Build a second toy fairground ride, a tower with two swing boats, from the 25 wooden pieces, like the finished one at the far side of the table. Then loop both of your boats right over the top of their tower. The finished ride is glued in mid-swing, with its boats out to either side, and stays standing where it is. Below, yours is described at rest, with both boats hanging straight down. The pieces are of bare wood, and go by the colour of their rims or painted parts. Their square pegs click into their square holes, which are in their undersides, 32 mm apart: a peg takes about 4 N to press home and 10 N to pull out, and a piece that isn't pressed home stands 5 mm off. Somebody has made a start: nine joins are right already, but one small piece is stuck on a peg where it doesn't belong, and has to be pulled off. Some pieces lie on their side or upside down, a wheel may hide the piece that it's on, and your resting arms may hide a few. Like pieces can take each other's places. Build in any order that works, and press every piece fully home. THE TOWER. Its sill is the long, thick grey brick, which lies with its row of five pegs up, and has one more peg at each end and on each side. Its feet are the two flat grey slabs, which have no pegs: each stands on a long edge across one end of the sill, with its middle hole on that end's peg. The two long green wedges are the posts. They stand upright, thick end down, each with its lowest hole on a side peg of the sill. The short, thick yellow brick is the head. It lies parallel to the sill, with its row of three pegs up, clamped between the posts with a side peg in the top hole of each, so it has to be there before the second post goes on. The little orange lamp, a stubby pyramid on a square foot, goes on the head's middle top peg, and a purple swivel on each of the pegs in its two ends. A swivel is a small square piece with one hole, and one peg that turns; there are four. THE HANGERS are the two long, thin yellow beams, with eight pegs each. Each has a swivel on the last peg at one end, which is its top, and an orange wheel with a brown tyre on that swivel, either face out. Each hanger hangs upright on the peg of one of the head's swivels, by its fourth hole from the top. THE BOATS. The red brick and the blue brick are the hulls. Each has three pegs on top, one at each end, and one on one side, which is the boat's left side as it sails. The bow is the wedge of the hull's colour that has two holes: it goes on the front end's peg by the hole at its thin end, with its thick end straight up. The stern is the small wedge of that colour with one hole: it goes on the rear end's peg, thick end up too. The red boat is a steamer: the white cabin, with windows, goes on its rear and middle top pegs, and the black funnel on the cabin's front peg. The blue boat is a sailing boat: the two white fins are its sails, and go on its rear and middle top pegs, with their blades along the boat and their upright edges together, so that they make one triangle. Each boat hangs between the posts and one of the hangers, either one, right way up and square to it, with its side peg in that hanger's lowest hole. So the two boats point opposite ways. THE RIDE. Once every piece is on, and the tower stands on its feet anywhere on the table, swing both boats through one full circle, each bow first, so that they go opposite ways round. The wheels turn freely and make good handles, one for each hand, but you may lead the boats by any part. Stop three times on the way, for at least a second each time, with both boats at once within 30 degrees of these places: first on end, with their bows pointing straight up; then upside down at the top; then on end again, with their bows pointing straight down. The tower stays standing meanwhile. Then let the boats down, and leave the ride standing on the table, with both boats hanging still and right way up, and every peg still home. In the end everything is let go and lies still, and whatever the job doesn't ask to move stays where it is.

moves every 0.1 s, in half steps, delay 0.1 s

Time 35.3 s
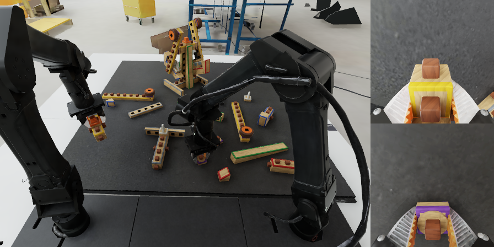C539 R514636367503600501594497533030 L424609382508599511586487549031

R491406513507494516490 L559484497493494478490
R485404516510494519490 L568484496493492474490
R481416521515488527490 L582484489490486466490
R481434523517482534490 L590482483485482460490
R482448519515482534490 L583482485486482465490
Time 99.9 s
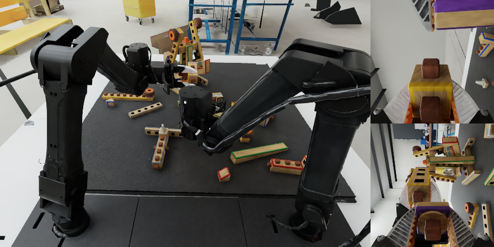C539 R507580392504506600502600494030 L508576408600503498497600500031

R503472510507504505490 L503506497
R503474508505504504490 L503506497
R502474507505504504490 L503506497
R502476507505504504490 L503506497
R502476507505504504490 L503506499
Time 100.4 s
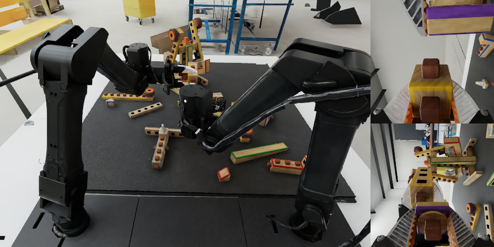C539 R507580393504506600501600494031 L508576408600503498497600500031

R504478506506504502490 L503506499
R504478506506504502490 L503506499
R504478506505504504490 L503506499
R504480506503504503490 L503506499
R504480506503504503490 L504504500
R504480506503504503490 L502504501
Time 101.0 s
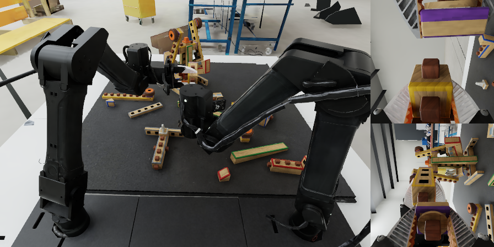C539 R507579393504505600501600495031 L508576408600503497497600500031

R504480506503504503490
R504480506503504503490
R504480506503504503490
R502482505
R504488501
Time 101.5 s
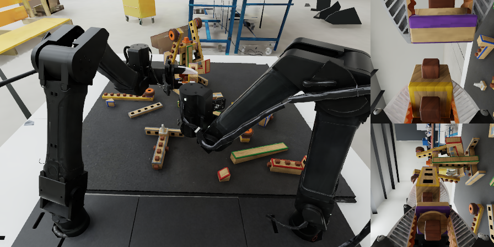C539 R507578393504505600500600495031 L508577408600504497496600499031

R504492501
R504494500 L501496503
R504494500 L501496503
R504494500 L501496503
R504494506 L501494503
R505494510502502501490 L501494503
R505494515501500503490 L501494503
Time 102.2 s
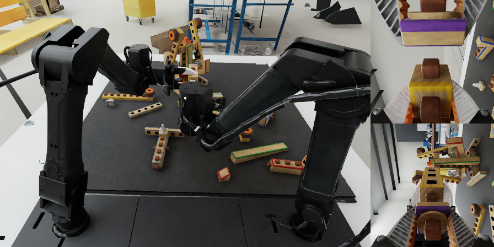C539 R507577394505504600499600496031 L508577408600504497496600498031

R502498518 L501494503
R497500518501496503490 L500496500
R493502519500494504490 L500496500
R489504511501492503490
R484506507499492502490
